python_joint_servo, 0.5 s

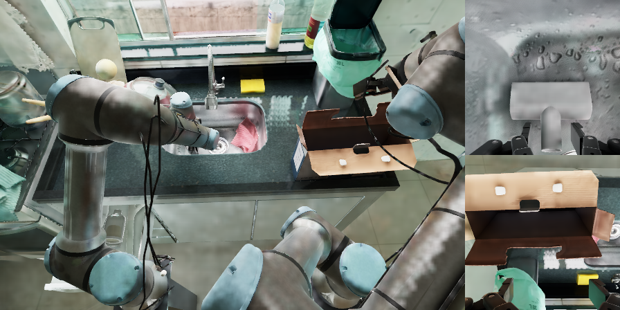R joints 45 -128 110 -94 -70 -41, 369 -351 419, 48 1 -88, 0 100 1, 88. L joints 67 -48 106 -146 -95 69, 581 173 -119, -6 -7 -100, 100 -4 -6, 50. Camera -101 5 917, 53 0 -85, -3 -100 -2
right.servo_j([0.793, -2.227, 1.925, -1.638, -1.223, -0.713])
right.gripper.move(0.088)
left.servo_j([1.172, -0.845, 1.847, -2.546, -1.657, 1.209])
left.gripper.move(0.050)

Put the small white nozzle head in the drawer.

left.servo_j([1.170, -0.835, 1.851, -2.560, -1.657, 1.208])
left.gripper.move(0.010)
